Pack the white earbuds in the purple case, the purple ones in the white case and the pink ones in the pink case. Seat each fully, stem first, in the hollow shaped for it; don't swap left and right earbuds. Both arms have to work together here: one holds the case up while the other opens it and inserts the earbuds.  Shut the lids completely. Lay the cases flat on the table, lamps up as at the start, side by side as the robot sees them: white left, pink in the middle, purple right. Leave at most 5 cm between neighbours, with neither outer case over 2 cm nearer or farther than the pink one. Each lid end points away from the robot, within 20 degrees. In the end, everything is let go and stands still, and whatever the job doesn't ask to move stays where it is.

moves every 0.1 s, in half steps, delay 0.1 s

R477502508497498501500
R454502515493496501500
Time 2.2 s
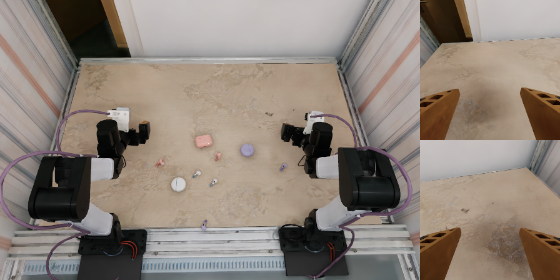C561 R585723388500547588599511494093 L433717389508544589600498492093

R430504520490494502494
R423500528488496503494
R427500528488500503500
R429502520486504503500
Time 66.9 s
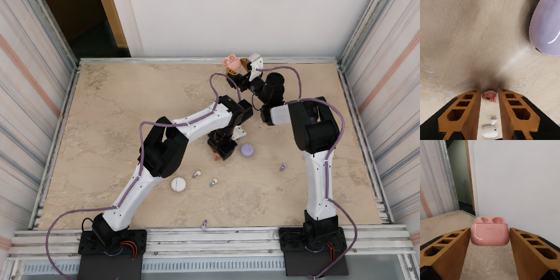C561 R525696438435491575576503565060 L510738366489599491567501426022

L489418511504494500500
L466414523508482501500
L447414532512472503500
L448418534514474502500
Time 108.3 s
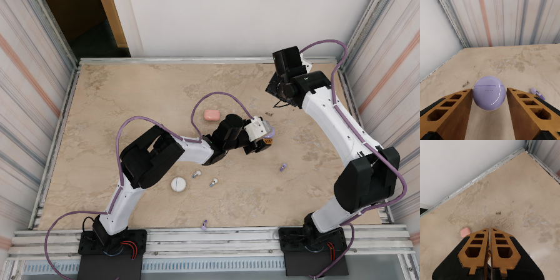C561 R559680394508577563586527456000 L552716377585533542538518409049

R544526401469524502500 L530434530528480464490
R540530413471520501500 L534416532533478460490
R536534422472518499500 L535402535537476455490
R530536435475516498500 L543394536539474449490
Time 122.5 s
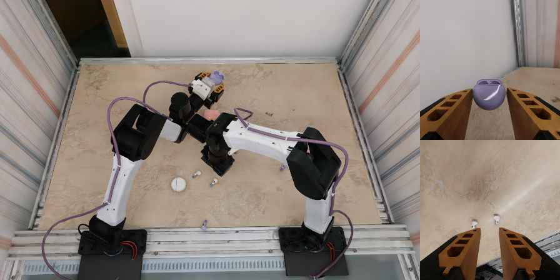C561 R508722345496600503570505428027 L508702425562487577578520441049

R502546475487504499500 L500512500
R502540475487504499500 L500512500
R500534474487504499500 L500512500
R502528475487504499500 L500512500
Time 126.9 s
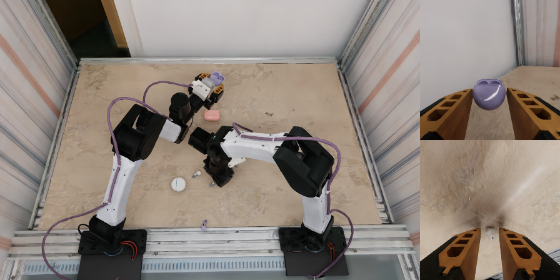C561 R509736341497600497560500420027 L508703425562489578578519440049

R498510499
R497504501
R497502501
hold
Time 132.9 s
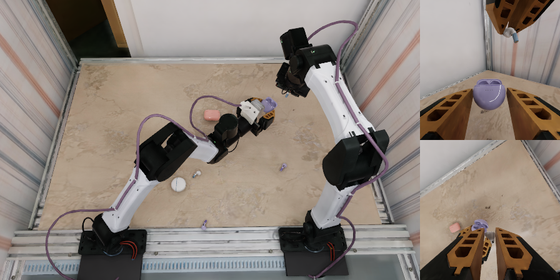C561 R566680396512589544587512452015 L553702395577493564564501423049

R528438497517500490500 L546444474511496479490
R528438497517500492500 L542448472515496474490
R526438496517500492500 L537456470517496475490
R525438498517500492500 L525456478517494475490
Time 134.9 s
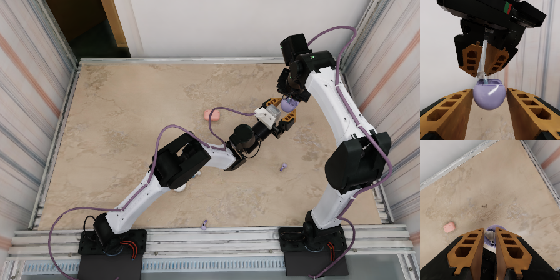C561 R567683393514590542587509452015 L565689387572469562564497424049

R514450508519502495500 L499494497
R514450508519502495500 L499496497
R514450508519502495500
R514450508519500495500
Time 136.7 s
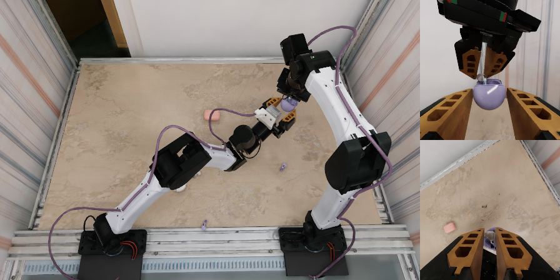C561 R567683393514589543587509452015 L565688387571467562565498424049

R512454507518502494500
R512460507515500496500
R509464508515500496500 L502504501
R509464508514500497500 L502504501
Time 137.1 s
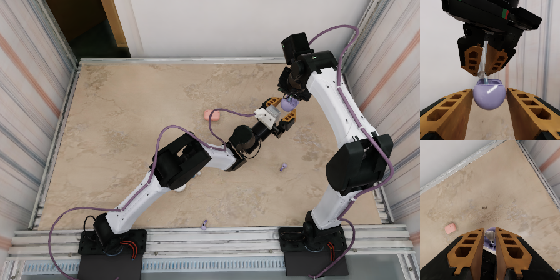C561 R568682393515588544587510452015 L565688387571467562565498424049

R508466508514500497500 L502504501
R508466506514500497500 L502504501
R508468506514500497500
R507470505514500497500 L502504501
R507474505513500499500 L502504501
R505474504513500499500 L502504501
R505474504513500499500
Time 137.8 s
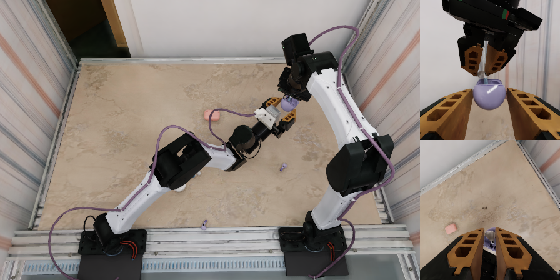C561 R568682393514588545587510452015 L565688387571467562565498424049

R505472504513498499500
R502472505514498502500
R502474505513498501500
R502476505513498501500
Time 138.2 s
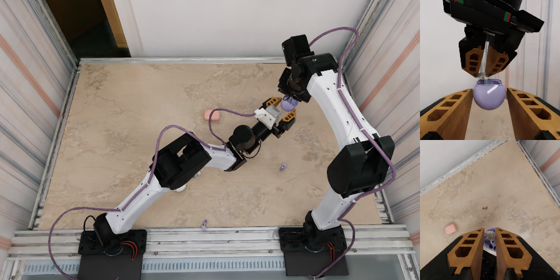C561 R568682393514588546587511452015 L565688387571467562565498424049

R502476505513498501500
R500478504512498503500
R500476504512498503500
R498476504512498503500
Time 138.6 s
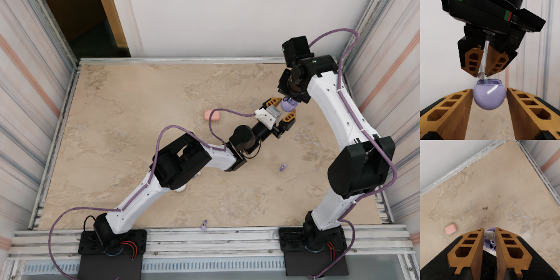C561 R568683393514587547587511452015 L565688387571468562565498424049

R498478504512498503500
R497480501511498505500
R497480501511498505500 L498496499
R497480501509498504500 L498496499
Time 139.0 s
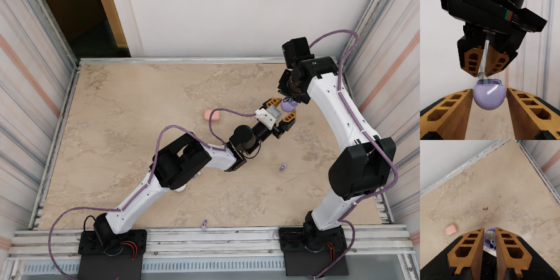C561 R568683393514587548587512452015 L565689387572468562565498424049

R496482500509496504500 L497494501
R495482502508496506500 L497494501
R495482502508496506500 L497494501
R495480502509496504500 L497494501
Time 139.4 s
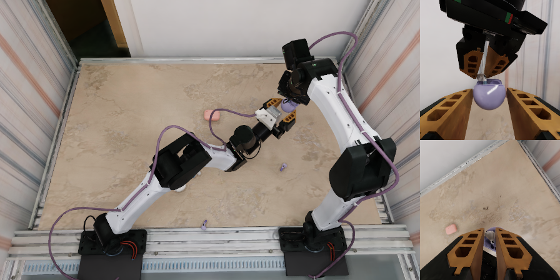C561 R568684393513587548587513453015 L565689387572468562565498424049

R495482502510496507500 L497494501
R496482500510496507500 L497494501
R493484501508496506500 L497494501
R491486501508496506500 L497494501
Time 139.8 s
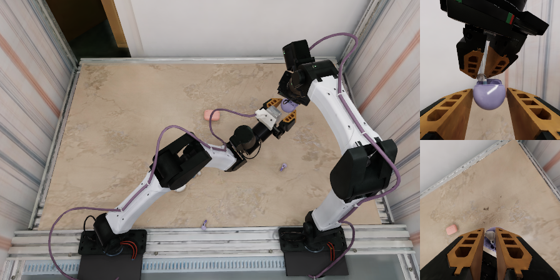C561 R568684393513586549587514453015 L565689387572468562565498424049

R494488499506496507500 L497494501
R494486499506496507500 L498494499
R494486499506496507500 L498492499
R494486499507496505500 L498492499
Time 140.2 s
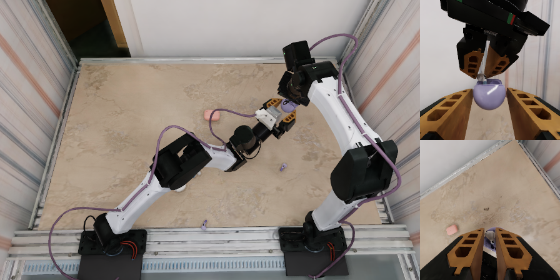C561 R568684393513586550587515453015 L565689387572469562565498424049

R494486499505496504500 L498492499
R494486499505496504500 L499492497
R494486499504496506500 L499492497
R494486499504496506500 L499492497
R494486499505496504500 L498492499
R494486499505496504500 L498492499
R494486499505496504500 L498492499
R494486499505496504500 L499492497
R494486499504496506500 L499494497
R496486500505498504500 L499494497
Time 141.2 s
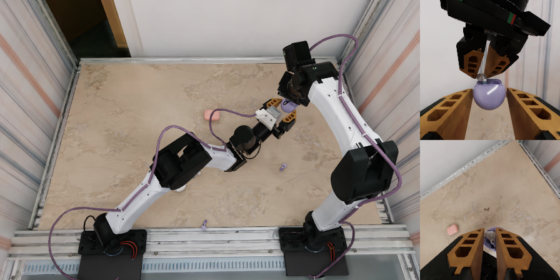C561 R567684393511586550587516454015 L565689387572468562565498424049

R499486502 L499494497
R501486503 L500496500
R501486503 L500496500
R501486503 L498496499
R501486503 L501496498
R501486503 L501496498
R501486503 L501496498
R501488503 L498496499
R501488503
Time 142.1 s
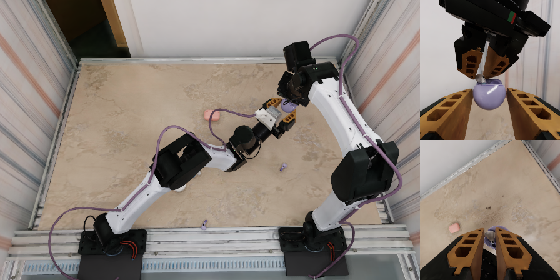C561 R566684393510586551587517454015 L565689387571468562565498424049

R501492503
R501494503
R501494503
R501494503
R502496501
R501498498500500500500
R500498496
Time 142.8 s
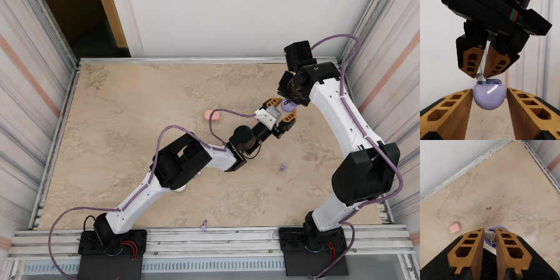C561 R566683392509585551587518454015 L565688387571467562565498424049

R501500494497502501500
R500502489
R501502487
R499504487
R499504487
R498506488
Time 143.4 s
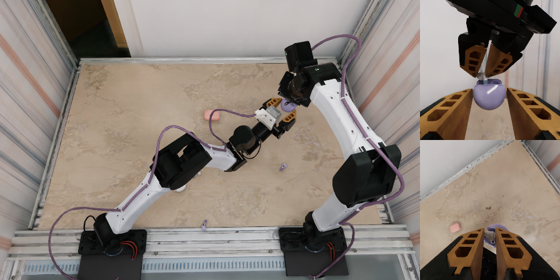C561 R567683391509585552587518455015 L565688386571467562565498424049

R498508490
R498508490
R497508492
R497506492
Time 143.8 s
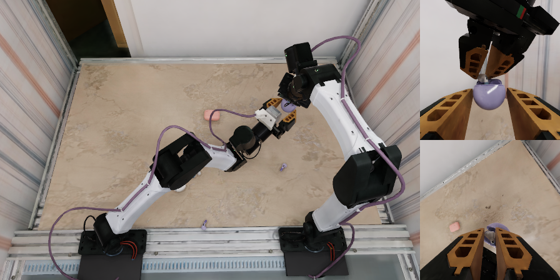C561 R566683391509586551587518455015 L565688386571467562565498424049

R496506494
R496506494
R496508494
R497508497
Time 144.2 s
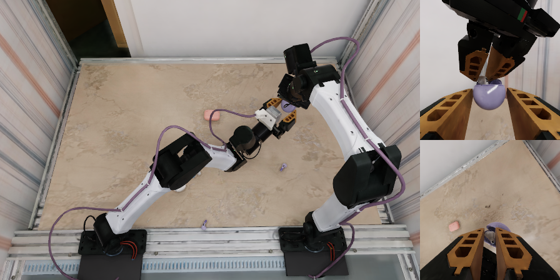C561 R566684390509586551587517455015 L565688386571467562565498424049

R496508498
R496510498
R496510498
R496508498
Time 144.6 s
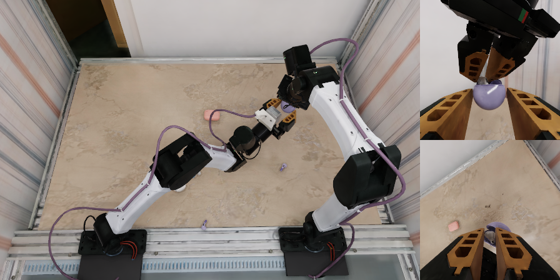C561 R566685390509586551587517455015 L565689386572468562565498424049

R496506498 L500494500
R494504498 L500494500
R494504498 L500494500
R496504498 L500494500
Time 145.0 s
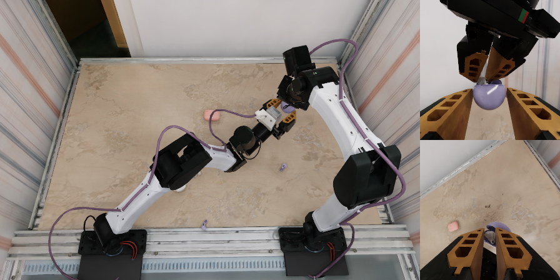C561 R566686390509586551587517454015 L565689386572468562565498424049

R496504498 L500494500
R496504498 L500494500
R494504498 L500494500
R494504498 L500494500
R494504498 L500494500
R496504498 L500494500
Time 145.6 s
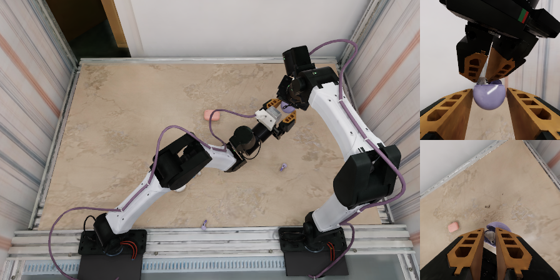C561 R566686390510586551587517454015 L565689386572468562565498424049

R494504498 L500494500
R496504498 L500494500
R496504498 L500494500
R496504498 L500494500
R496504498 L500494500
R496504498 L500494500
R494504498 L500494500
R494504498 L500494500
R496504498 L500494500
R497504497 L500494500
R496502498 L500494500
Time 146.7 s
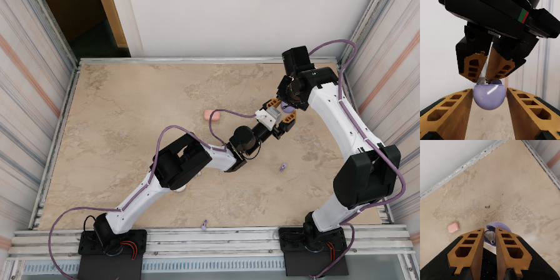C561 R566686390510585551587517453015 L565689386572468562565498424049

R497502497 L500494500
R497502497 L500494500
R497502497 L500494500
R497502497497500501514 L500494500
R497502497497500501505 L500496500
L500494500
R509502499
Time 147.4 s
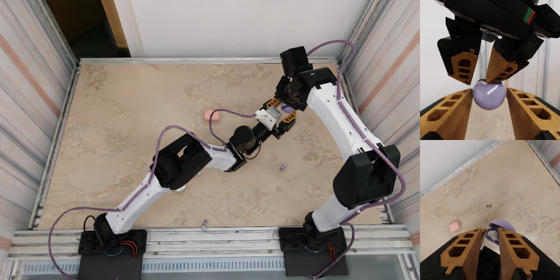C561 R565686390509585551587518454023 L565689387571468562565498424049

R507502499
R507502499
R507502499
R507502499
R507502499
R507502499
R505502498
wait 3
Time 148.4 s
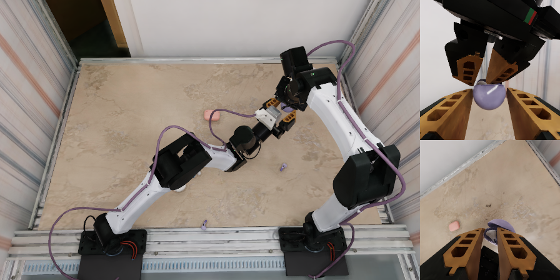C561 R565686390509586551587518454021 L565689387571468563566498425049

R503492497
R502484494
R505474493
R507464494
R511452500
R514446504
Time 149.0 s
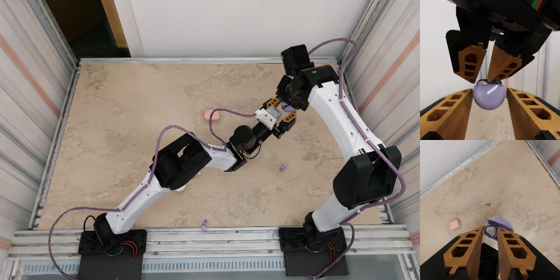C561 R565683389509587549587517454020 L565688386571468562565498424049

R517444505 L500504500
R518452503 L500504500
R512476503 L500504500
R507496503493496495500 L499504502
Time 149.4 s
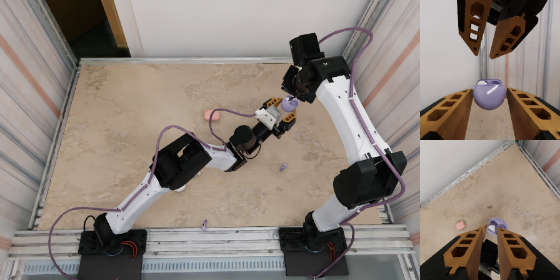C561 R567672389508585553586521453020 L565688386571468562565498424049

R504510506493496495500 L499504502
R503510508495496496500 L499504502
R502504512498496495500 L499504502
R503502512 L500504500
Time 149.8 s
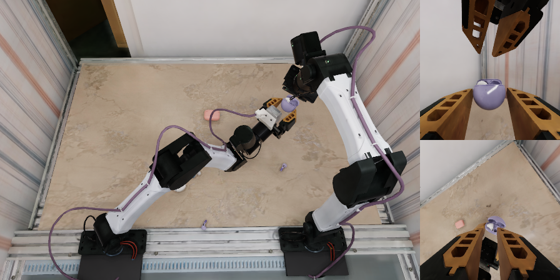C561 R567673388508586550586519452020 L565688386571468562565498424049

R503502512 L500504500
R503502514 L500504500
R503502514 L499504502
R503502514 L499504502
R503502514 L500504500
R503502514 L500504500
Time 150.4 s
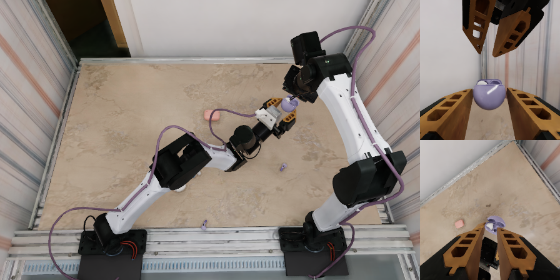C561 R567673388509586550586519452020 L565688386571468562565498424049

R503502512 L500504500
R503500508 L499504502
R504496506 L499504502
R503494503 L499504502
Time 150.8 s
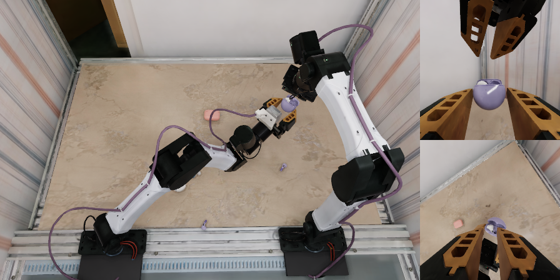C561 R567674389509587549587517454020 L565688386571468562565498424049

R503496503 L500504500
R503498503 L500504500
R503498503
R503498503 L499504502
R503498503 L500504500
R503498503 L500504500
R503498503
R503498503 L499504502
R503498503 L499504502
R501498503 L492514509493500506490
R501498503 L482526516490500513490
L464546528482500523490
L445564542473500532490
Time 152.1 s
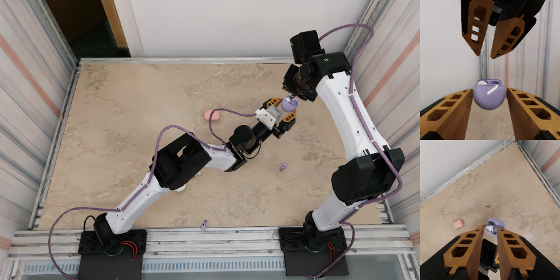C561 R567674389509587549587517454020 L564688386572469562565498424049

L447564543474500530490
R486506503500502504500 L440562548476500527490
R472512503499502508500 L437564545477502523490
R460520502496502509500 L430568546477504523490
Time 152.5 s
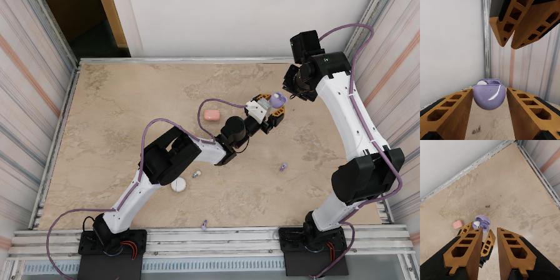C561 R568674389509586549587517454020 L556692393574482565566499425049

R464520502496502509500 L446556536481502518490
R448528500494504515505 L443542537486502513490
R434534498492506518505 L439530535490504509490
R417542495488506523500 L428528541491504507490
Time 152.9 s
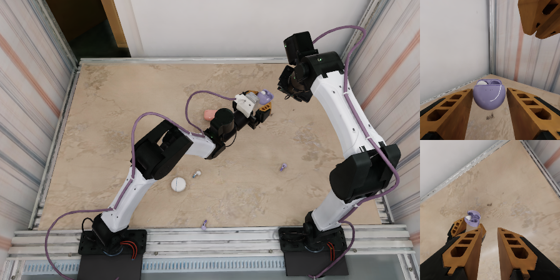C561 R563677389508588547586518452024 L546697400575490566566499425049

R429538494490504519500 L439524537491502505490
R429538489487506520500 L435522535491502505490
R424538485486508522500 L435518529494504504490
R411546479483508525500 L423518532494506504490
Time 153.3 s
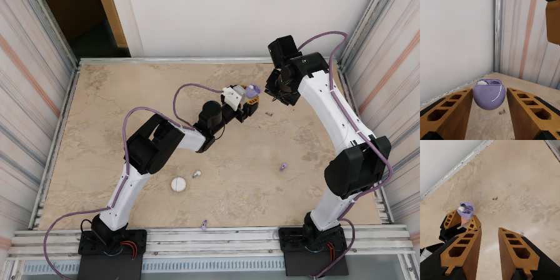C561 R555681389504590544584520450024 L538698407574492567567499426049

R427538482486506522500 L436514527495504502490
R429538478484508522500 L431512525495504502490
R426540475482510521500 L430510520496504500490
R412552467480510522500 L421508521497506501490
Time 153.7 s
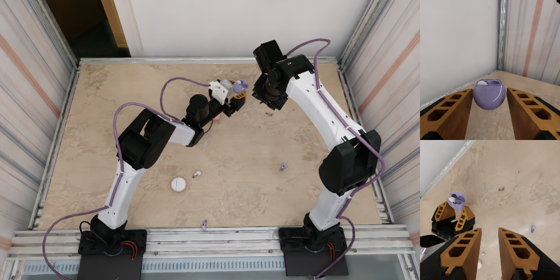C561 R544687387499592539581524446024 L526699413575494566566498425049

R427544471481506518500 L433506519
R432540466481508518500 L429506518
R432544460478510517500 L428506511
R422554454475512518500 L417506512
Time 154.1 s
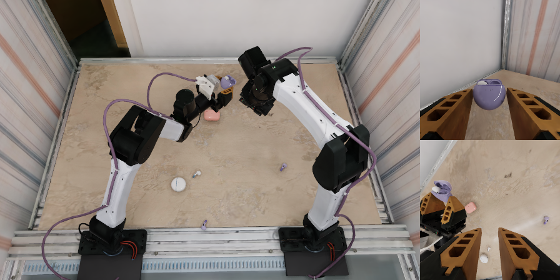C561 R535691385495594534578525443024 L517699418575494566566498425049

R433548458478508515500 L433506508
R435548455477510514505 L434506507
R435550448475512513505 L439506500
R427560441471512512500 L430508501
